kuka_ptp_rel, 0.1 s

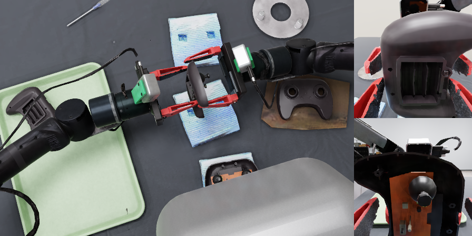R joints 6 141 -89 104 -44 -135, 408 -50 173, 1 98 19, 100 -1 -1, 88. L joints -9 150 -87 -89 28 122, 410 -31 160, -2 -100 0, -100 2 0, 65. Camera 174 68 1002, 21 -7 -98, -31 -95 0

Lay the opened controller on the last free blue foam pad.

R: PTP_REL {A1 -0.02, A2 -0.04, A3 0.14, A4 0.04, A5 0.24, A6 0.06}
R: GRIP(47.7)
L: GRIP(24.9)
